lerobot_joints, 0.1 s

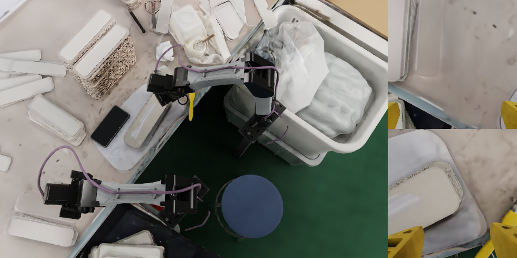R joints 39 102 75 -48 14 49, 323 -24 109, 35 -3 -93, -20 -98 -4, 58. L joints 43 82 72 -49 4 7, 267 466 204, 42 30 -86, 58 -82 0, 89. Camera -66 243 1260, 19 -19 -96, -72 -70 0
{"right_j1.pos": 38.7, "right_j2.pos": 101.9, "right_j3.pos": 75.5, "right_j4.pos": -48.2, "right_j5.pos": 14.2, "right_j6.pos": 48.8, "right_grip.pos": 61, "left_j1.pos": 43.2, "left_j2.pos": 82.2, "left_j3.pos": 71.7, "left_j4.pos": -49.0, "left_j5.pos": 3.9, "left_j6.pos": 7.0, "left_grip.pos": 95}

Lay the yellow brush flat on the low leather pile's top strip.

{"right_j1.pos": 36.4, "right_j2.pos": 101.0, "right_j3.pos": 76.7, "right_j4.pos": -61.9, "right_j5.pos": 19.7, "right_j6.pos": 76.3, "right_grip.pos": 55, "left_j1.pos": 43.2, "left_j2.pos": 82.2, "left_j3.pos": 71.7, "left_j4.pos": -49.0, "left_j5.pos": 3.9, "left_j6.pos": 7.0, "left_grip.pos": 95}
